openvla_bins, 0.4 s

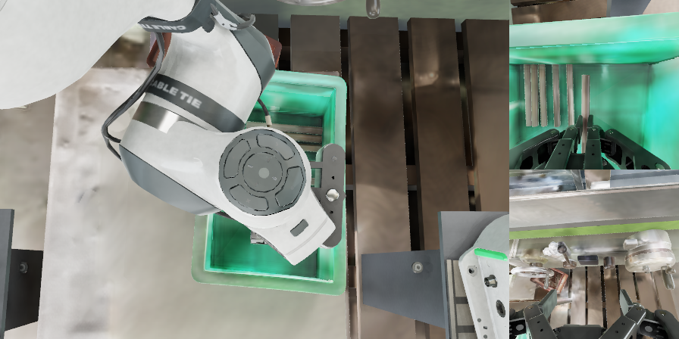R 468 -273 423, -6 -33 94, 99 6 9, 89. L 13 43 745, 3 12 99, -7 99 -12, 11. Camera 809, 5 -18 -98

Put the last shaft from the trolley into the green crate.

128 128 128 128 128 128 255 127 124 136 126 128 128 1
